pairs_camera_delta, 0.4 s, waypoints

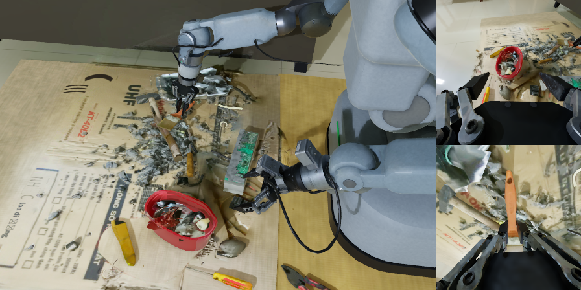R -129 -115 1518, -21 75 63, 85 45 -26, 19. L 51 117 1074, -78 26 57, 26 -70 67, 101. Camera 1091, 0 -68 -73

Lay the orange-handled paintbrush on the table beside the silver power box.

R: position x=+0 y=-5 z=-2 rotation rx=+0.5 ry=-0.3 rz=+0.0 grip=-19
